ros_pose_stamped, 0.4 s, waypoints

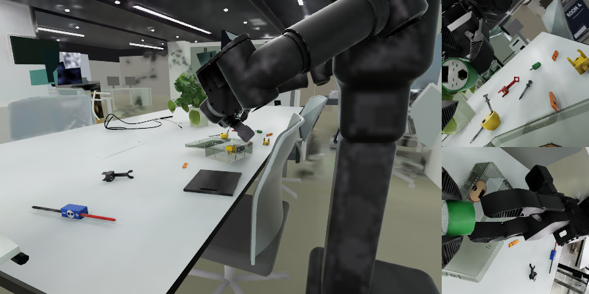R 446 -171 124, -1 87 -50, 97 13 22, 41. L 442 -135 132, 19 -95 -23, 63 30 -72, 56. Camera 89 833 297, 38 -89 -28, -92 -39 -1
right_pose: {position: {x: 0.4455, y: -0.1713, z: 0.1240}, orientation: {x: -0.527, y: -0.688, z: -0.394, w: 0.307}}
right_gripper: {position: 0.0408}
left_pose: {position: {x: 0.4422, y: -0.1348, z: 0.1316}, orientation: {x: 0.210, y: 0.754, z: -0.554, w: 0.283}}
left_gripper: {position: 0.0564}

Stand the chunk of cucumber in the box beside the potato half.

right_pose: {position: {x: 0.4455, y: -0.1716, z: 0.1239}, orientation: {x: -0.527, y: -0.688, z: -0.395, w: 0.306}}
right_gripper: {position: 0.0289}
left_pose: {position: {x: 0.4434, y: -0.1476, z: 0.1290}, orientation: {x: 0.210, y: 0.755, z: -0.553, w: 0.284}}
left_gripper: {position: 0.0568}
